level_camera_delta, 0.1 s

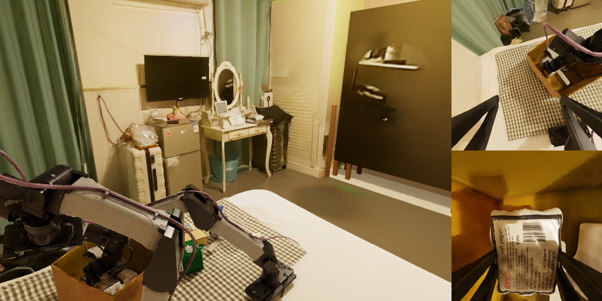R -419 710 723, -42 90 -8, 46 28 84, 71. L -414 410 530, -40 76 51, 86 13 49, 90. Camera 772, 0 32 95, 100 0 0

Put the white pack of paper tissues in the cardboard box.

R491509501501500505494 L500500500500500500500
